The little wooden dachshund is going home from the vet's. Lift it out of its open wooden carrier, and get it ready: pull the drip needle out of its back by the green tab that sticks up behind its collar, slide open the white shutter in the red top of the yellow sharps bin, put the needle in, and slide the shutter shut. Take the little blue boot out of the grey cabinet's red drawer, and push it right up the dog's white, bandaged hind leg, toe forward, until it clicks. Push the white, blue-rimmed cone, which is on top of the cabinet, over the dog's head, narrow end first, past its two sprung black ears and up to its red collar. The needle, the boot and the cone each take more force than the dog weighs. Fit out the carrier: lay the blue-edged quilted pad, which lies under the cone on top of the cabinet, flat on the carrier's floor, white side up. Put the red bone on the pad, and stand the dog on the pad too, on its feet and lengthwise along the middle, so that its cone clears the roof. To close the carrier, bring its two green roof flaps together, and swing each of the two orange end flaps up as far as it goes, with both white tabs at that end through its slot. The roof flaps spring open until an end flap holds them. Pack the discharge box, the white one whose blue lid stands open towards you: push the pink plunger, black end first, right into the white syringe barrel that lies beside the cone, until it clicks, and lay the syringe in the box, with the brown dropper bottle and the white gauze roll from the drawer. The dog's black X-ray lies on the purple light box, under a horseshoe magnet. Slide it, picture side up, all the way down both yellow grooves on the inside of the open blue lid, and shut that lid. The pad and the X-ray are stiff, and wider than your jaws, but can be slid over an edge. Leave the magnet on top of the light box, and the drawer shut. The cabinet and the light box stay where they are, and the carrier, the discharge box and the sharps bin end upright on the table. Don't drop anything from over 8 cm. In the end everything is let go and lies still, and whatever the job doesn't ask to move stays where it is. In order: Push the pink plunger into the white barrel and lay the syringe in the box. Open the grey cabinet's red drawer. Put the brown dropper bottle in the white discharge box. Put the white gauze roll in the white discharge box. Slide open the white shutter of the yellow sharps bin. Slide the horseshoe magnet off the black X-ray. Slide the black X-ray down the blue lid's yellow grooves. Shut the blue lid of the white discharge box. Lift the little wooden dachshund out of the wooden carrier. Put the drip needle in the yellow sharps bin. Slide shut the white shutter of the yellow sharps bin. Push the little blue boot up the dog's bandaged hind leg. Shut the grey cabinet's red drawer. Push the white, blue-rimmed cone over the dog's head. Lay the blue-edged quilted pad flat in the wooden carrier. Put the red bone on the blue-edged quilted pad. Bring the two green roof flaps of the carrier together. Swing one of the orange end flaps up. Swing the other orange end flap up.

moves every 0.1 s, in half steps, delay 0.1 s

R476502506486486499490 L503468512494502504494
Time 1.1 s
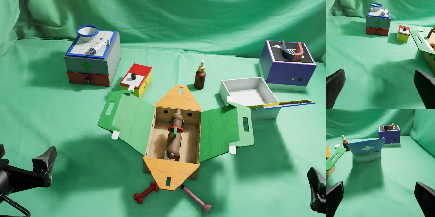C544 R582607323502531595600508495100 L440611337514531594599487490100

R455502510470474500490 L504434522491504507494
R431502514456462498484 L510398549485508511488
R419502517449456494488 L514384569483510513490
R409512515447452488483 L518392593479512514487
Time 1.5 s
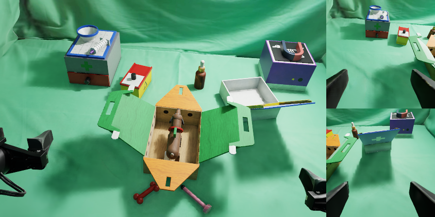C544 R573608325487550585599508511080 L440598343514539591599491488086

R403518514447452484488 L519404607479514516491
R396528508446452480483 L520426621479516514487
R394534505448454478488 L521442631481516512491
R393542497452454472483 L521462639481516510488
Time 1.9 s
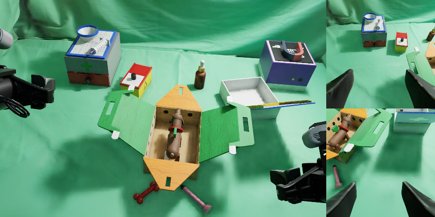C544 R557612327472575560593506535057 L443583362518550585598499480070

R391550491453454470488 L522476643483514507492
R392558479455454468484 L520494643483514507489
R397564470459456465489 L518510643484514505492
R415558467468462471489 L517524641486516505489
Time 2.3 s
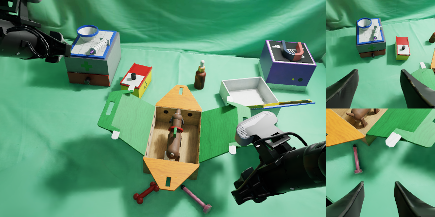C544 R539621325476592530582502558036 L447582386521560577596501473056

R435548469474470476494 L517536639486516503492
R464528479485482485500 L515552633486516503490
R483514487493492491500 L515562629486516503493
R494504495498496496500 L514572619488516503491
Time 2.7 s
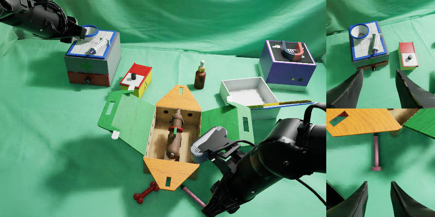C544 R531627321483597518574501567030 L449590409526566570593501464044

R496502496 L513578613490516501493
R498500498 L509568590492512501493
L507558568494510498500
L505530538496506498500
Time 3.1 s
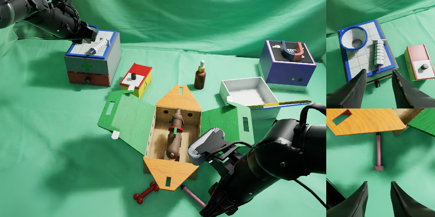C544 R531627321483597518574501567030 L451603426529571564591501458035

L501510518
L500496506
L500494502
L500494502
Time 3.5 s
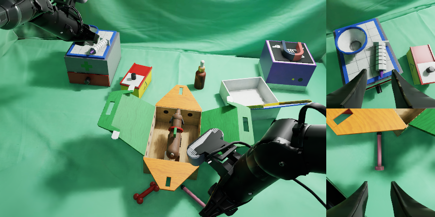C544 R531627321483597517574501568030 L451605428530571563590500457035

L500496500
hold
hold
hold
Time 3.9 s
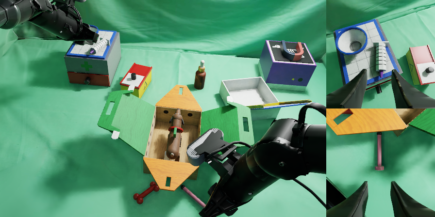C544 R531627321483597517574501568030 L451605428531571563590499456035

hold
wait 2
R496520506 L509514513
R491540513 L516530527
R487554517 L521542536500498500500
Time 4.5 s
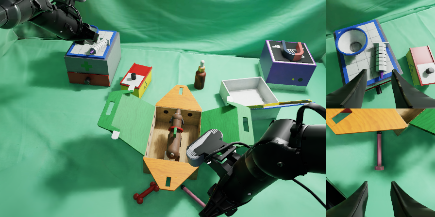C544 R530629321484597516574501568030 L451606429531571563590499456035

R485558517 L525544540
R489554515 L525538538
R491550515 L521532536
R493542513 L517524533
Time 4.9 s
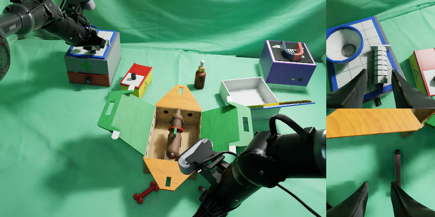C544 R528638323484597516573501568030 L454614435532572562590498456035

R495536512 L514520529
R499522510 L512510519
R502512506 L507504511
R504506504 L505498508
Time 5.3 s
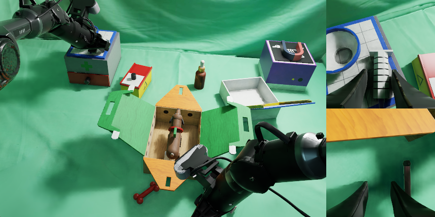C544 R527642324484597516573501569030 L456617437532572562590498457035

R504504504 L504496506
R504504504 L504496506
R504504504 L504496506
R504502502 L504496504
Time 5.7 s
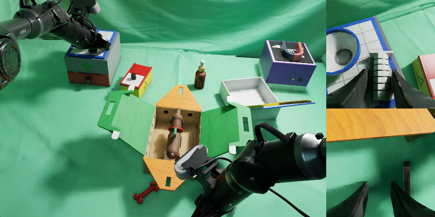C544 R527642324484597517573501568030 L456617438531571563590499457035

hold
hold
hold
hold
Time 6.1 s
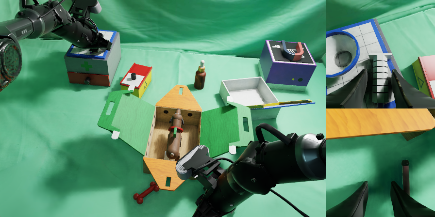C544 R528643324483597517573501568030 L456617438531571563590500457035

R504474496502500502500
R509450491
R527434484504500504500
R540430479504498504500
R569456480511494511500
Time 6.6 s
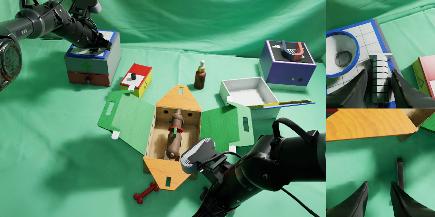C544 R530634323480596521573500568030 L456617438531571563590500457035

R589482481517490517500
R573512488517490515500
R540526501515492513500
R505536516511494509500
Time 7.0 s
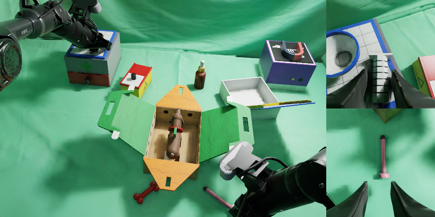C544 R543634320473593526570501571030 L456617438531571563590500457035

R488542523508498505500
R482542522
R484538519
R489524511
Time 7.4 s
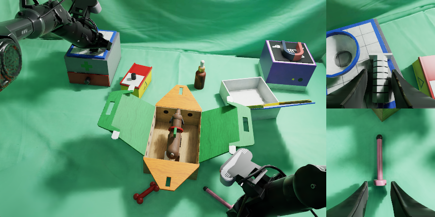C544 R541641324470591529570500571030 L456617438531571563590500457035

R492512503
R496504498
R496502496
R496502496
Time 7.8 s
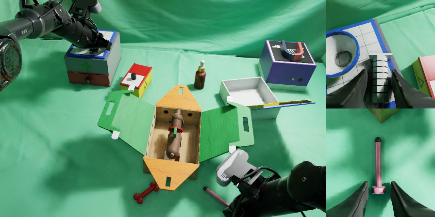C544 R541642325470591530570500571030 L456617438531571563590500457035

R498502496
R498502496
hold
hold
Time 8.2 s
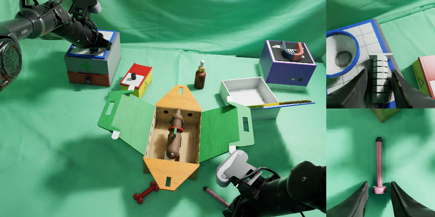C544 R540642324470591529570500571030 L456617438531571563590500457035

hold
hold
R500500500498498500470 L500500500500498500466
R500500500498500500470 L500500500500498500466
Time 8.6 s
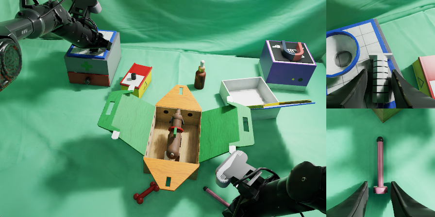C544 R540642324470591529570500572018 L456617438530571563590499457021

R500500500498500500482 L500500500500500500480
R498500500498500500483 L500500500500500500481
R498500500498500500483 L500500500500500500481
L500500500500500500481
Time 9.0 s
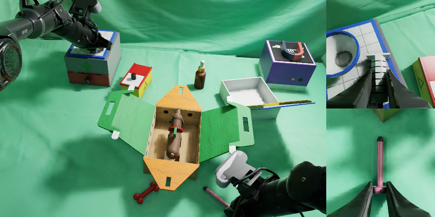C544 R540642324470591529570500572018 L456617438530571563591499458020

L500470498
L502440496
L520422472507508513490
L540416447512516527490
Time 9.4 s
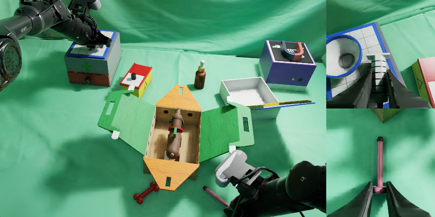C544 R540642325470591529570500572018 L456611438529571564590502457020

L566440418521528540490
L579468405528534546490
L580486403534540547490
L577488405538544545490
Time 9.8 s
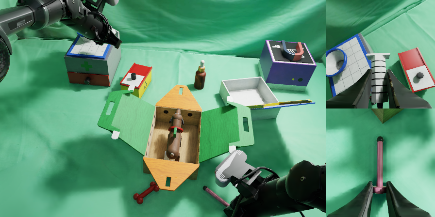C544 R540642325470591529570500572018 L469603423525568568578527444020

L575484408541548541490
L575480410545552538490
R498478500 L575480412547554532490
R500476500 L550484444532538521490
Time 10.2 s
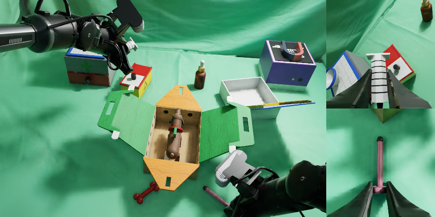C544 R540642325470591528570501572018 L481601407532558575551556435020

R500454500 L551484442532538518490
R500424504506496502490 L557484431534542517490
R499396508508494501490 L571484414542554519490
R502374520516478499490 L579482407544560519490
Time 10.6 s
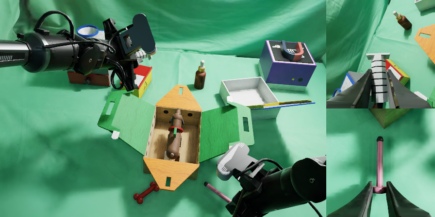C544 R540632324469591528568500573018 L491599396545548575529572437020

R506364530522466496490 L581482405543562515490
R516362549528458496490 L582482401541562509490
R523366560530454496490 L580482401541562505490
R534382577526458498490 L580482401540564503490
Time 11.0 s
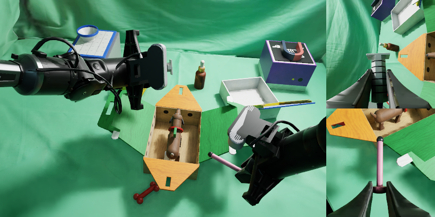C544 R543611333466588533553489584018 L504596381567536565502587450020

R543396591522464498490 L580482399538564503490
R538418591518470499490 L567484412532556501490
R529436584514472499490 L554488425526548500490
R497458560510480501490 L530494455516530499490
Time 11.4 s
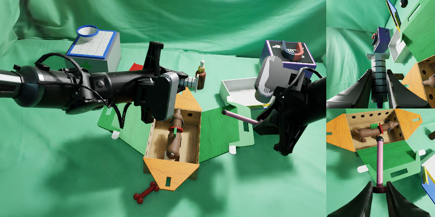C544 R550596348462585535538479590018 L515593367585525546489595470020

R471472540506486504490 L516504477506514500490
R458484523502494504490 L505510492
R457488514 L502514498
R471492508 L500512500
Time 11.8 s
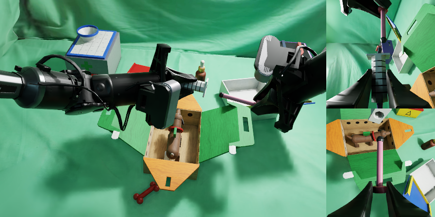C544 R546594354459585534533479592018 L517591364588522542488596475020

R482494505 L500512500
R490494505 L500510498
R492492505 L500506500
R493492507506500502490
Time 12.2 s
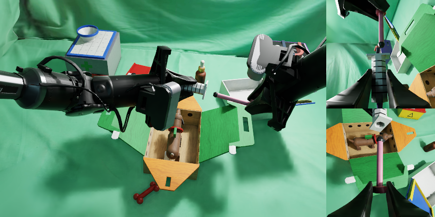C544 R545594353459585533533480592018 L517593364588524542487595473020

R493492507506500502490
R495492506
R496494504
R498496502
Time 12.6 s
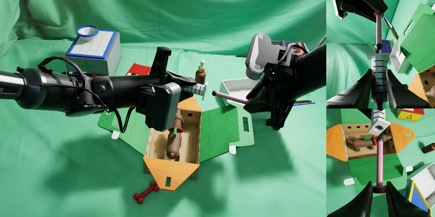C544 R545593354459584535533478592018 L517593364588524541487595473020

hold
hold
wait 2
R494496498500496498490
R490492497500494494490
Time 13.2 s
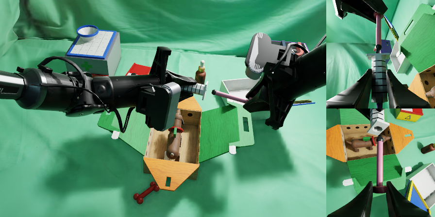C544 R544593354459584535533477592018 L517593364588524542487595473020

R492494499500494494490
R498502496498496494490
R502508494494498496490
R502510494494498496490
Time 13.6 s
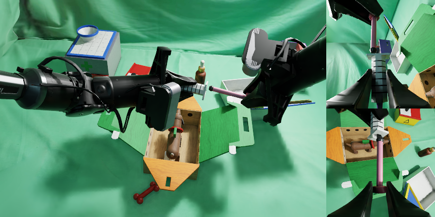C544 R543591355460584537531475592018 L517593364588524542487595473020

R496510496494498498490
R490510499494498498490
R486508501
R484504501
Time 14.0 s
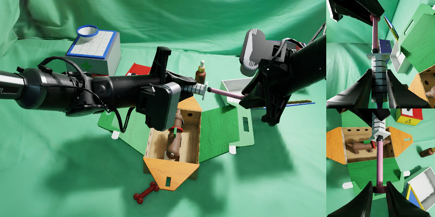C544 R542591355460584535530476592018 L517593364588524542487595473020

R484504503
R480504504
R482504501 L502500496
R484504499 L504498494
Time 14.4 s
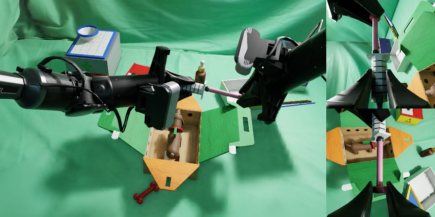C544 R541592356461585535530476592018 L517593365587524543487595472020

R486504499 L505498494
R486504499 L505498494
R486504497 L505498494
R486504497 L504498494
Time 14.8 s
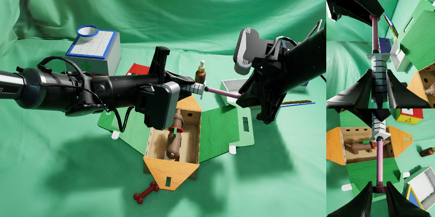C544 R541592356462585535530476592018 L516594365587524543487595472020

R488502499 L504496494
R488502499 L506494496
R490500499 L506494496
R490498499 L506492496
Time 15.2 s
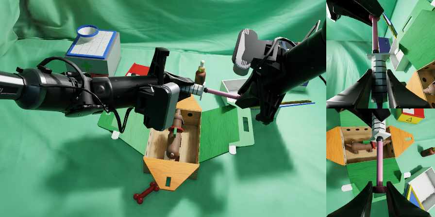C544 R541592356462586534530476592018 L516594365587525543486595472020

R490498499 L506492496
R490498497 L506492496
R490498497 L506492496
R490498499 L506492496
R490498499 L506492496
R490498497 L506492496
R490498497 L506492496
R494500496 L506492496
R498502496 L506492496
R502504496 L506494496
R505506494 L506492496
R505506494 L506494496
R504504496 L504494496
R508504501 L489504511
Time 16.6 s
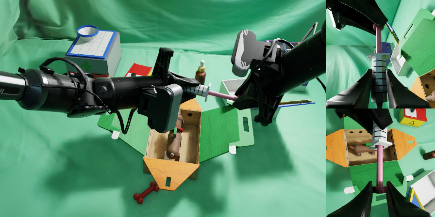C544 R539592355458585533528478593018 L519592362589522539488596474020

R510504505502504496490 L485508517498494504490
R508504505502506496490 L485508517498494504490
R509504507500506496490 L487508515498494504490
R513504507500504494490 L489508513498494504490
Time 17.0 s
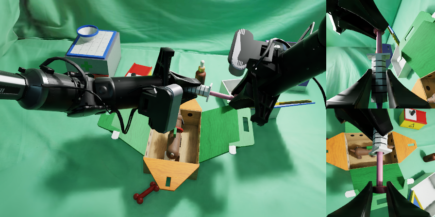C544 R537592355458584534529478593018 L519592362589522539487596474020

R514504505 L491508511498494502490
R516504503 L493506509
R518502501 L495504506
R518502501 L494504504
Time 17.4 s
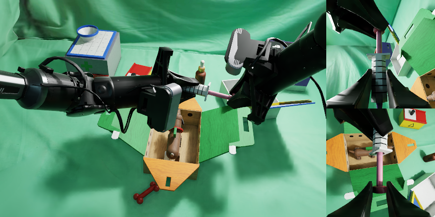C544 R537592356459585534530478593018 L518593363589523540487596474020

R518502501 L494504504
R516502501 L496502504
R514502499
R510500499
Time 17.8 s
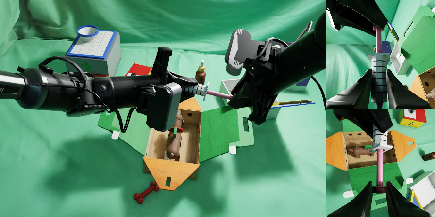C544 R538593356460585534530477593018 L518593364588524541487595473020

R506500498
R504500498 L502500496
L502500496
L502500496
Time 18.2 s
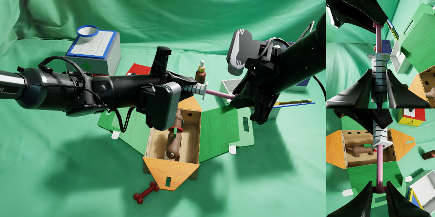C544 R538593356461585534530477593018 L517593364588524542487595473020

L502500496
L502500496
L502500496
hold
R486498503
R471498508500502502490
R457496514
R445496518
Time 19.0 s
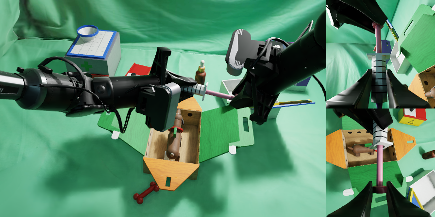C544 R537592356461586534530477593018 L517593363588524541487595473020

R445498520502502504490
R449498520
R455498518
R455496518
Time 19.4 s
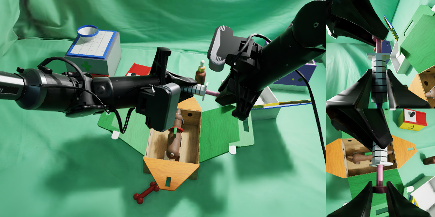C544 R530592358461586534530477593018 L517593363588524541487595473020

R467498515
R475498510
R483498507
R487498507
